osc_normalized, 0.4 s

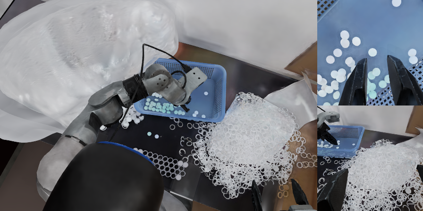R 163 -284 180, 89 35 -28, 36 -93 -1, 82. L 345 -22 43, 32 -18 -93, -48 -88 1, 21. Camera 62 -41 753, 31 11 -94, 35 -94 0

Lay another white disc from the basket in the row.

[0.000, 0.000, 0.000, 0.000, 0.000, 0.000, -1.00, 0.005, 0.000, -0.080, 0.004, 0.007, 0.032, 0.49]
